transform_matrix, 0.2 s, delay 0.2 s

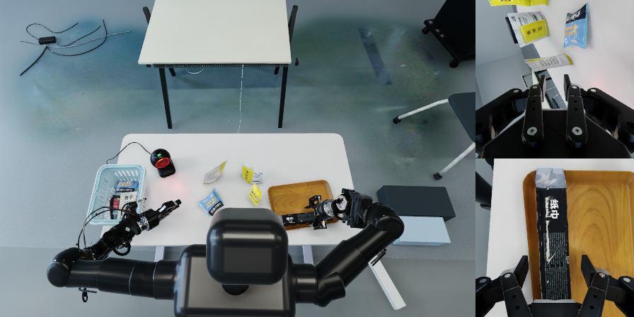R 322 -315 69, 9 35 -93, 99 10 14, 71. L 333 259 146, 64 -64 -43, -15 44 -88, 29. Camera -92 -5 1313, 49 1 -87, 3 -100 0
right matrix: -0.137 0.986 0.095 0.322 0.932 0.095 0.350 -0.315 0.336 0.136 -0.932 0.069; gripper: 0.071
left matrix: -0.754 -0.149 0.640 0.333 -0.629 0.441 -0.640 0.259 -0.187 -0.885 -0.426 0.146; gripper: 0.029

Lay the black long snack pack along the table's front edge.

right matrix: -0.136 0.986 0.099 0.324 0.932 0.094 0.350 -0.306 0.336 0.140 -0.932 0.053; gripper: 0.070
left matrix: -0.754 -0.147 0.640 0.333 -0.629 0.443 -0.639 0.260 -0.189 -0.885 -0.426 0.147
